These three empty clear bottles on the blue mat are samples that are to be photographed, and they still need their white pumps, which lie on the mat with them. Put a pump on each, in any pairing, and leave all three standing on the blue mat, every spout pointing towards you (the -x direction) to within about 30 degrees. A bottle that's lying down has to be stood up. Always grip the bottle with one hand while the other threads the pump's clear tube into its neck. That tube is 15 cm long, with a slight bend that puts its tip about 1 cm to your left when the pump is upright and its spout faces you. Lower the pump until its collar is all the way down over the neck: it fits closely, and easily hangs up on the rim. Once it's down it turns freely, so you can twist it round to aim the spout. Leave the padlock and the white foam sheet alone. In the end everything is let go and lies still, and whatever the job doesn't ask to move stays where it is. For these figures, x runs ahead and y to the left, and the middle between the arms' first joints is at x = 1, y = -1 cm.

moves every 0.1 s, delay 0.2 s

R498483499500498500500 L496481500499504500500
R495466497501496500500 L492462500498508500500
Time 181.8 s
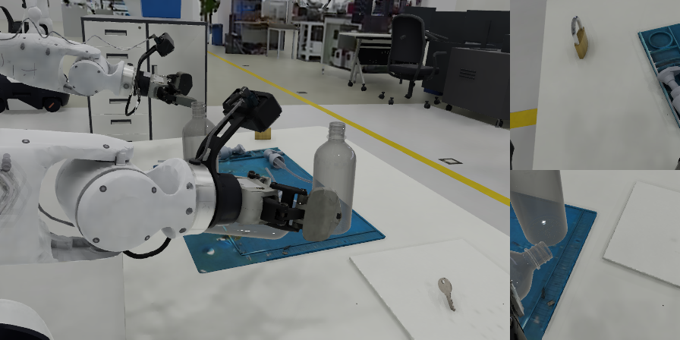C521 R519559380581524554557492418122e400520312 L468553519594525524521514403122e336511483

R494449496501494499500 L491445497499512499500
R491443496501493500500 L491442489498514499500
R488441501502490500500 L496448474497517499500
R484445506502487499500 L500456462497520499500
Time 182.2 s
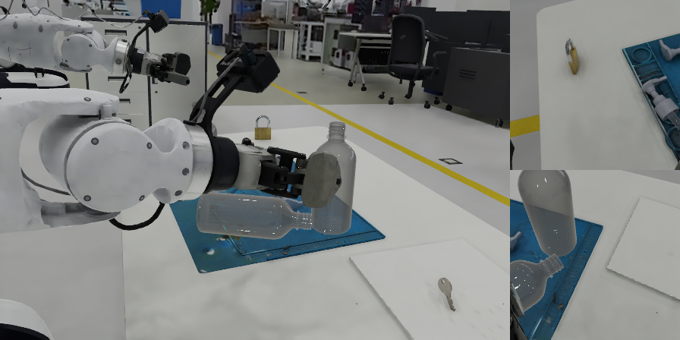C521 R517542379576525560564494423122e399516306 L465534517597525508506509401122e331505489

R477451516503484499500 L505464449496522499500
R471456524503481500500 L508468442496523499500
R473467524502483501500 L507475447496519499500
R478475519502487500500 L506480458497515499500
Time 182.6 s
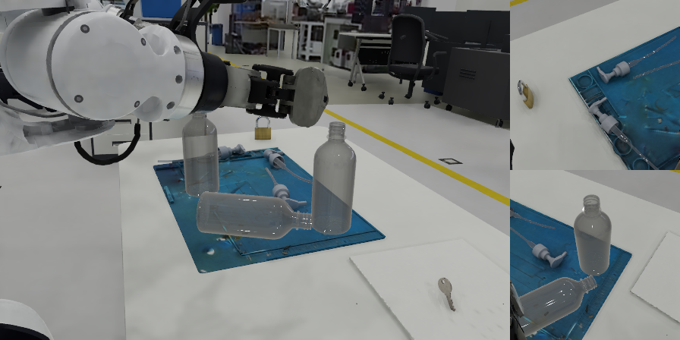C521 R509524384562522575577497437122e400512300 L466521500595523481480503402122e329500495

R488487511501493499500 L503490477499508499500
R497495503 L502496493
hold
hold
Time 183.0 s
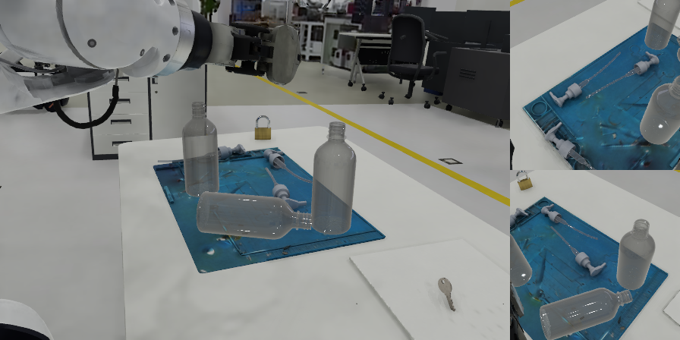C521 R502516390550521584586499449122e403509296 L468515487591521465464500407122e333498500

hold
hold
R508514504501500500480 L504507501500496508460
R516528508502500499480 L508514502499492516460
R523544512503500500487 L511520500499490521460
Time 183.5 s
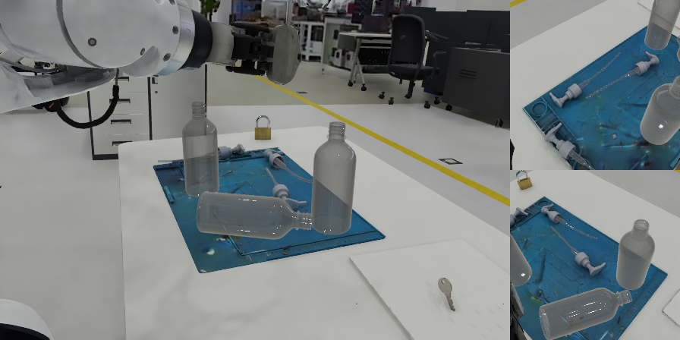C521 R503517391550520584586498449115e405510298 L469517488591526468467498406110e334499501

R526550514503500500500 L513526502500488524461
R527553515503500500500 L514528503499488524473
R528553515503500500500 L516527503499488524487
R528553515503501500500 L517528506500488524500
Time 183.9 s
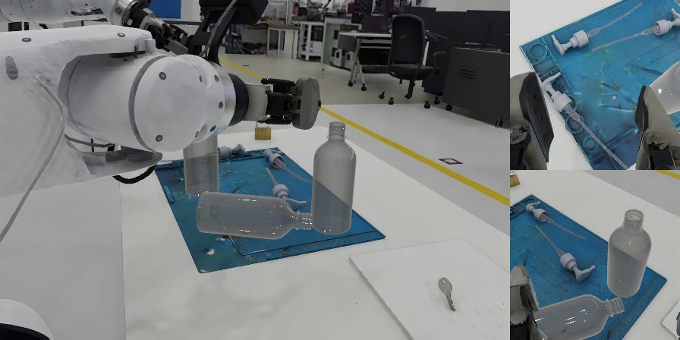C521 R513535396550515585586498449102e412517306 L472529489580557483487488402054e345501506

R528552515503501499500 L518526506500488523500
R522542512 L519527507499487524500
R517532508501500500500 L519528506499487524500
R509516504 L520528506499487524500
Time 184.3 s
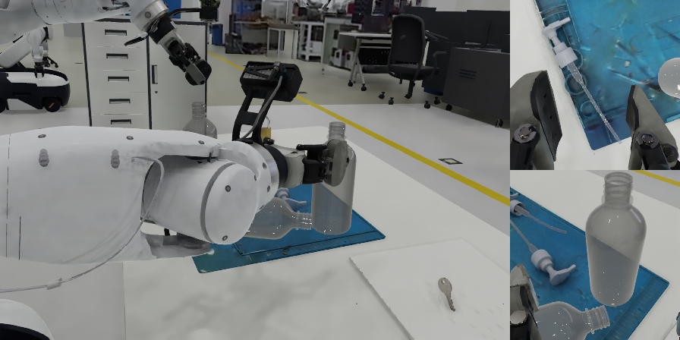C521 R524554401551511585586498449102e421522316 L476544492555584495512487402052e366505509

R502507502 L519528505499487524500e566488501
L518529505499486525500e567481500
L517529509500486525500
L516528507500486525500
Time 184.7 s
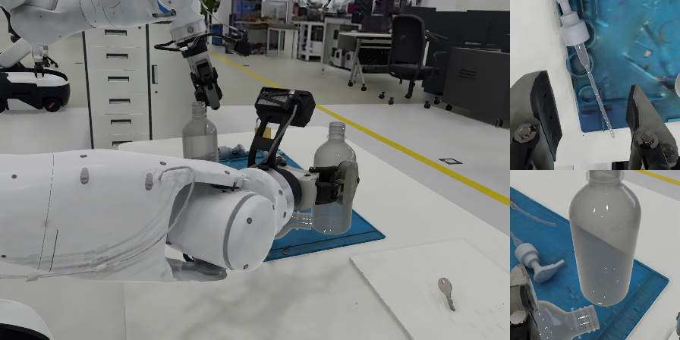C521 R526558402551510585586498449102e425523320 L480558495520598502535494407052e392502508

L514528509500487526500e574460480
L511519511501489520500
L508512508502492515500
L504506500500496508500
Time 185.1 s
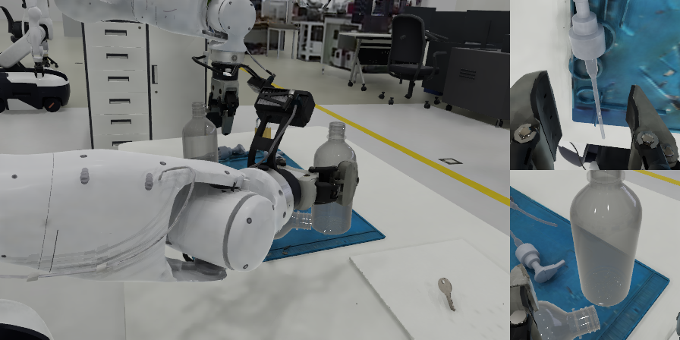C521 R526558403551510585586498449102e425523320 L484570498485599501552508415052e415492503

L503501498
L502499498
hold
hold
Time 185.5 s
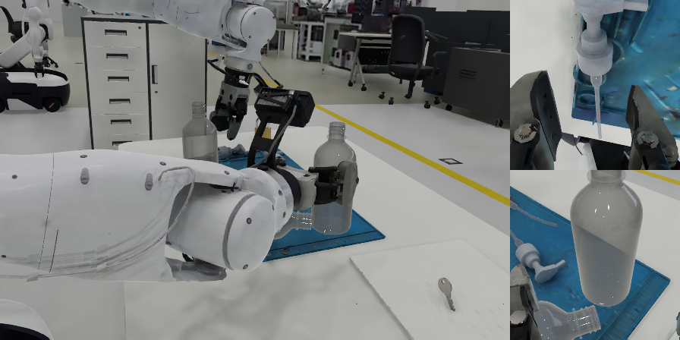C521 R526558403551510585586499449102e425523320 L485571498478598500554512417052e424488497

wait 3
R504501508 L499507500
R509502515 L497515500
R514502521 L494523499
R517503524 L493528498
R517503526 L494523498
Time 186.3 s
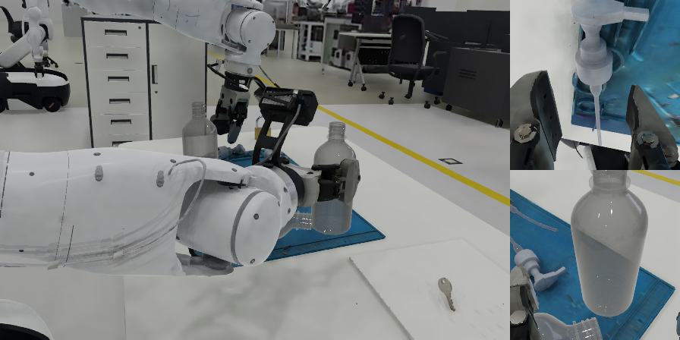C521 R529559408551510585586499449102e428523324 L485576498479598501554512416052e424489495

R517503525 L495518497
R514502519 L497509498
R511501514 L498504498e500497503
R506501507500500501460 L499501499500500500460e500496504
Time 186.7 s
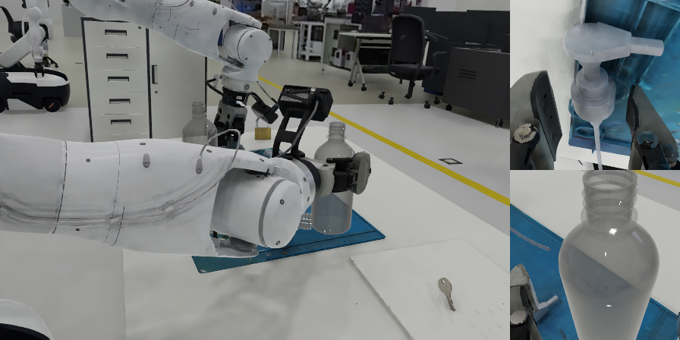C521 R535560418551510586586499449102e435524332 L483583498478598500554512416052e425491492

R502500502500500500460 L500499505502500500460
R501501499500500500460 L500499503501500500460
R501501499500500500460 L500500501500500500471
R501501499499500500460 L499500500500500500471
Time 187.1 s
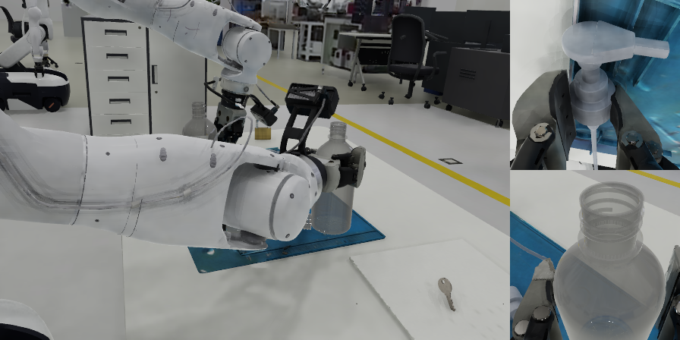C521 R536560420551510586586499449069e437523335 L483583498478598500554512416029e425490492

R500501499499501500460 L500500500500500500471
R500501499500501500460
hold
hold
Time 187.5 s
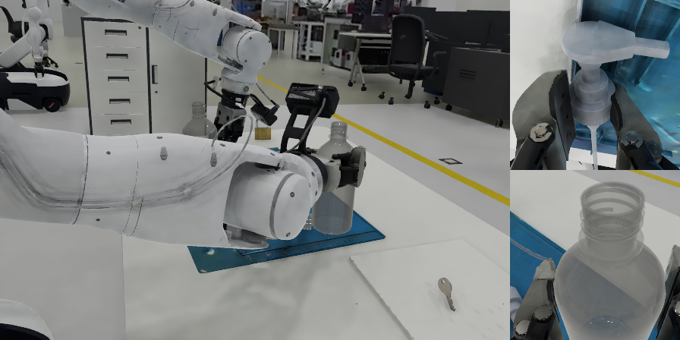C521 R536560420551510585586499449068e437523335 L483583498478598500554512417029e425490492

hold
hold
R502493507 L505483498500501499490
R503486515 L509466497500502498490
R503490519500499499490 L523453494499511493490
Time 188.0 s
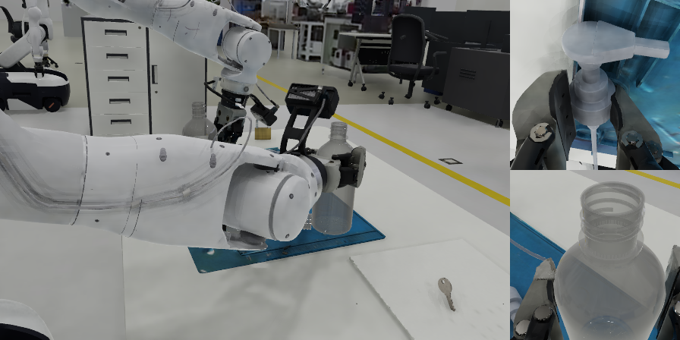C521 R536560420551511585586499448068e437523335 L483581497478598500553512416030e425489494

R505497517 L532449490499518489490
R503506509 L537448481498521486490
R501507504 L537449478498521484490e500476517
R501503501 L535452474497520481490e497478519
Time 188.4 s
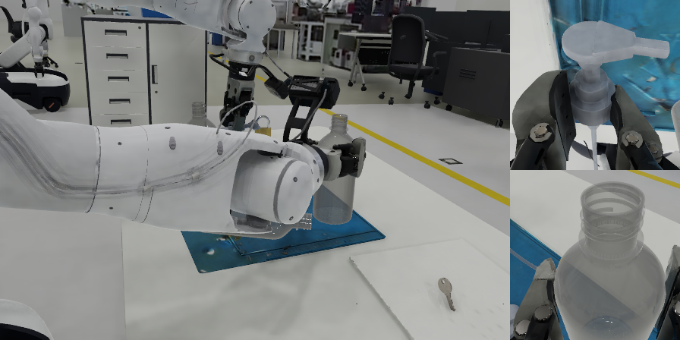C521 R537559426551511586586498449068e439523338 L494562491491600501535504406030e424483501

L533452475497520480490
L529456469495519479490
L528457464493518478490
L524460460491517477490
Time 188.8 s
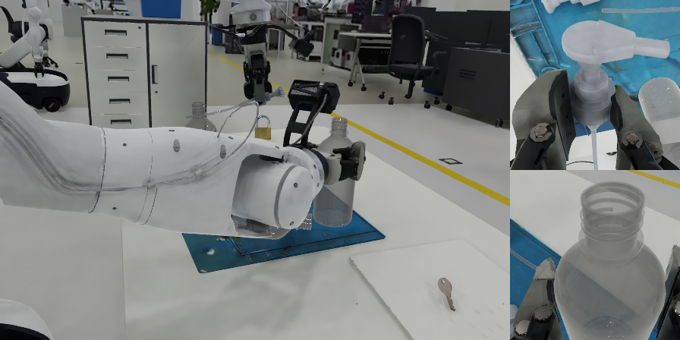C521 R538560426551510586586498449068e439523339 L508544479519598494506492400030e422478507

L521462458490516476490
L519464456490516476490
L519464454490516475490
L520465454490515475490
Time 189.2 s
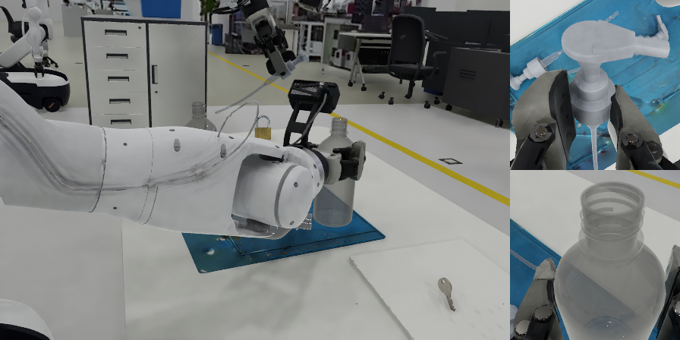C521 R538560426551510586586498449068e439523339 L519527462548583473476483404030e418479510

L520465455490515476490
L520465454490516476490
L521464453490516476490
L522464453490515476490
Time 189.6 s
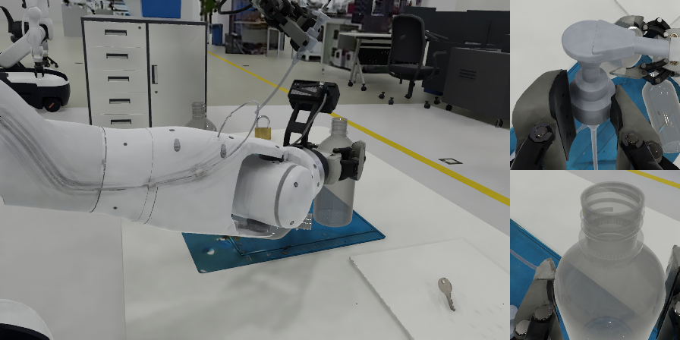C521 R538560426551510586586498449068e439523339 L528511442565556449448484416030e417483508

L522463452489515476490
L517474459491512481490e517510472
L514486468494509485490e515509472
L508502481496505492490
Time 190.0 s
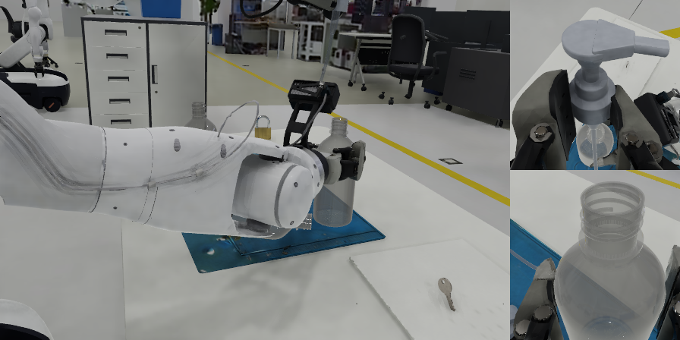C521 R538560426551510586586498449068e439523339 L536497424566525429428495431029e422486501

L503515492
L501513499
L500507500
hold
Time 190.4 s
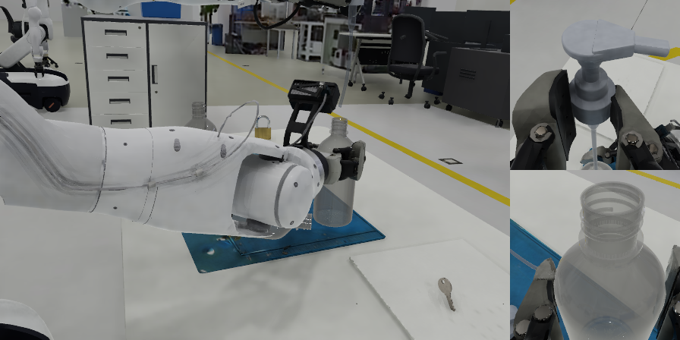C521 R538560426551510586586498449068e439523339 L538499419564518426425498434029e425488495

hold
hold
hold
hold
hold
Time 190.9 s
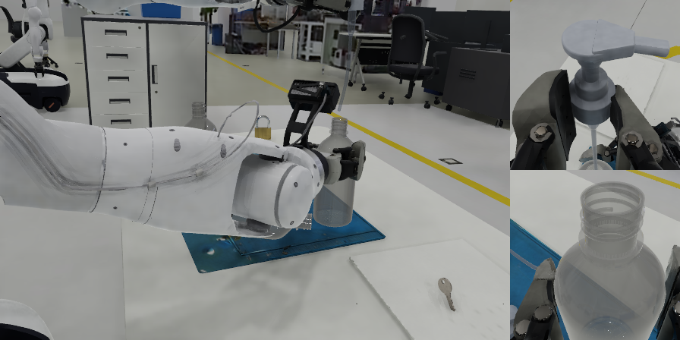C521 R538560426551510586586498449068e439523339 L538499419564518426425498434029e425488495

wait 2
L500502500
L500505501
L499514502
L498522502
L496535503
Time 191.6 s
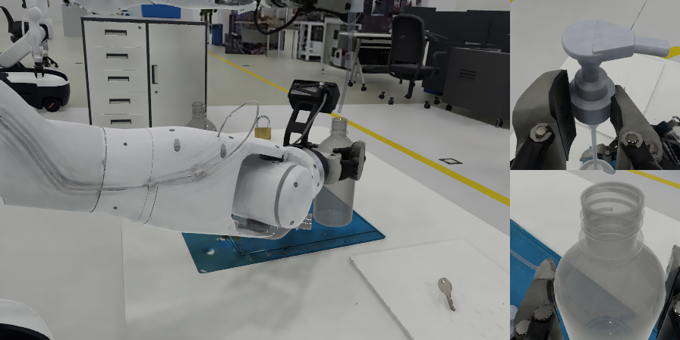C521 R538560426551510586586498449068e439523339 L538501420565517426425499434029e424489495

L495543503
L496554503
L497560502
L497558500
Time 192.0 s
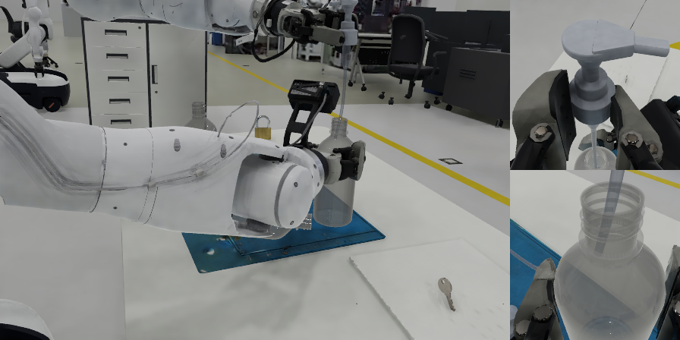C521 R538560426551510586586498449068e439523339 L537516421565517426425499434029e423493492

L498553499
L499536498
L500524498
L500510498
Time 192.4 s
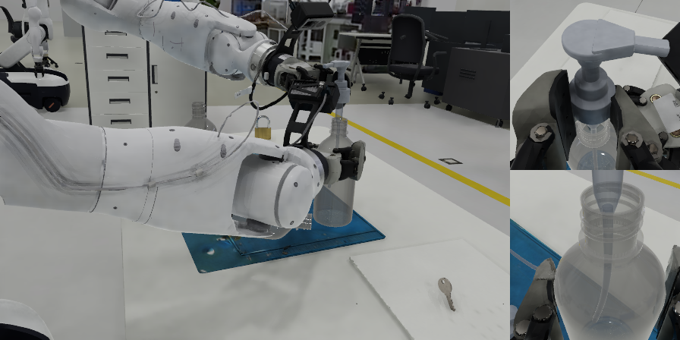C521 R538560426551510586586498449068e439523339 L536536422565518426425498434029e424496486

L500504499
hold
hold
hold
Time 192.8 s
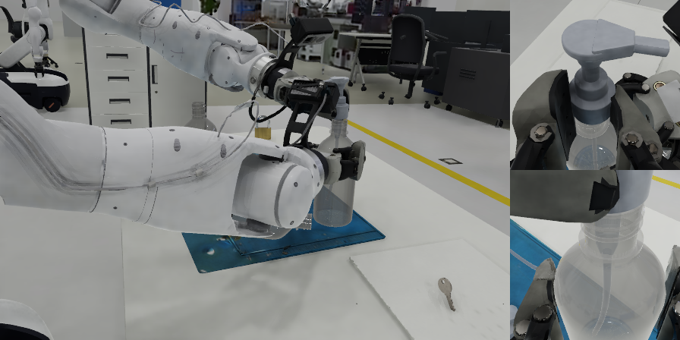C521 R538560426551510586586498449068e439523339 L536539421564518426425498434029e425497483

L502500500500500501490
L503500500499500502490
L503500500
L502501500
L501501501
L500502502
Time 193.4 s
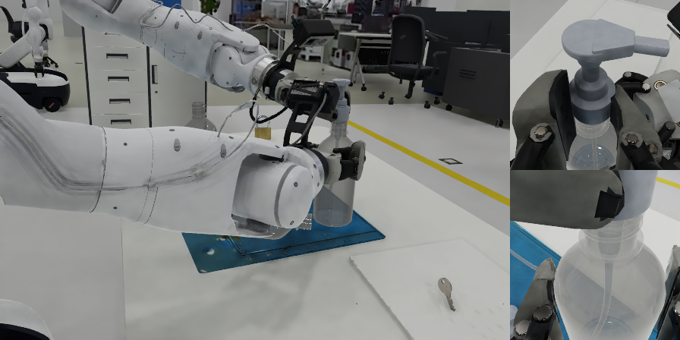C521 R538560426551510586586498449068e439523339 L537540421564518425425496434029e426496482

L500503500
L500503499
L501501499
L502501500
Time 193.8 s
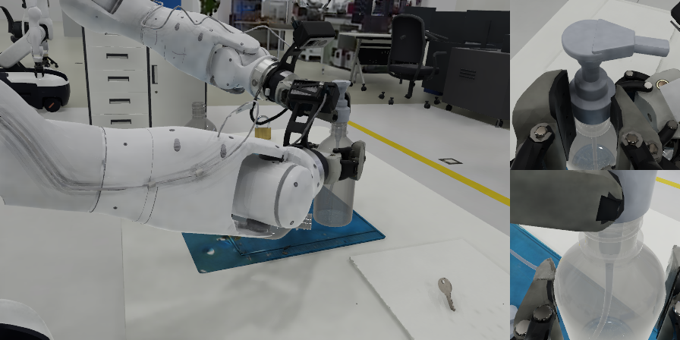C521 R538560426551510586586498449068e439523339 L537540421564518426425496434029e426496481

L501501500
L500501500
hold
hold
